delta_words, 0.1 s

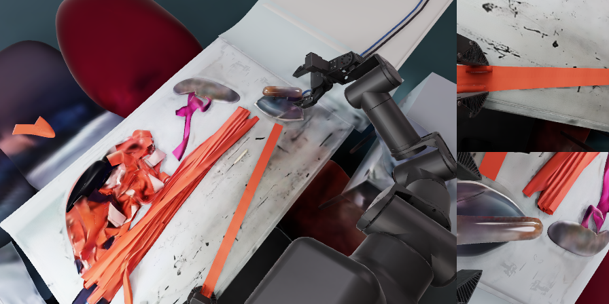R 232 806 570, -56 81 17, 6 -17 98, 108. L -70 901 -109, 21 86 46, 91 1 -42, 36. Camera 917, 0 93 37, 100 0 0

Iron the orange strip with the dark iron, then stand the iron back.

R left 6 down 12 near 1 tipaway 0 close 32 L close 13
